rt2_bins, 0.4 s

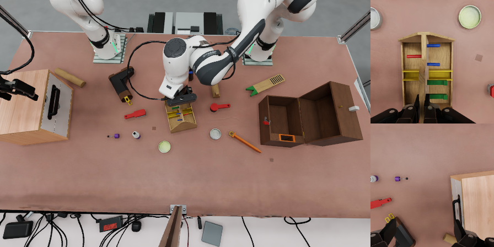R 577 -540 424, -2 -4 -100, 2 -100 4, 88. L 457 -6 197, 0 -1 -100, 25 -97 0, 9. Camera 836 32 936, -32 -1 -95, -2 100 0

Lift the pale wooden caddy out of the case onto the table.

0 128 128 128 128 128 128 0 128 128 128 128 128 128 160
